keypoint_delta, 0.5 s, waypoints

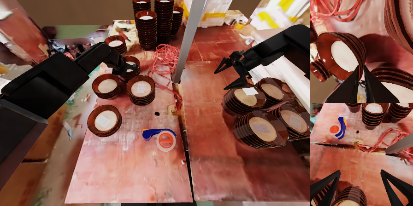R 311 370 340, -60 79 -9, -14 0 99, 99. L -191 473 495, 6 91 40, -12 40 -91, 12. Base. Camera 599, 0 87 50, 100 0 0

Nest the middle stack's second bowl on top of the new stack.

R500500500500500500500500500 L499497501500495512497505490 B500500500
